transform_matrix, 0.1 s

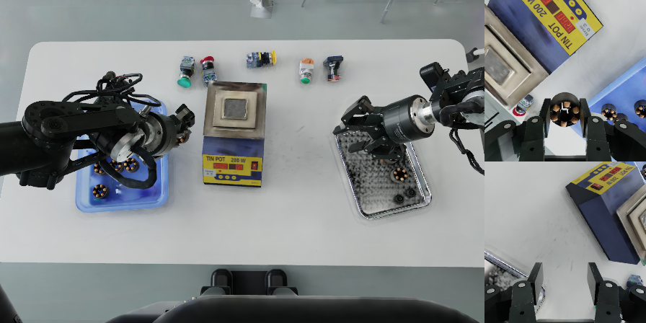R 386 -188 170, 5 54 -84, 57 67 47, 48. L 389 154 166, 32 -14 -94, -65 69 -32, 34. Camera 135 1 859, 28 3 -96, 2 -100 -3
right matrix: -0.820 0.570 0.049 0.386 0.501 0.674 0.543 -0.188 0.276 0.470 -0.839 0.170; gripper: 0.048
left matrix: -0.693 -0.646 0.319 0.389 -0.709 0.692 -0.139 0.154 -0.131 -0.322 -0.938 0.166; gripper: 0.034

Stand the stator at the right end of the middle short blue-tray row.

right matrix: -0.875 0.479 0.061 0.381 0.454 0.774 0.441 -0.219 0.165 0.414 -0.895 0.157; gripper: 0.049
left matrix: -0.582 -0.770 0.263 0.384 -0.809 0.582 -0.085 0.178 -0.087 -0.262 -0.961 0.144; gripper: 0.022
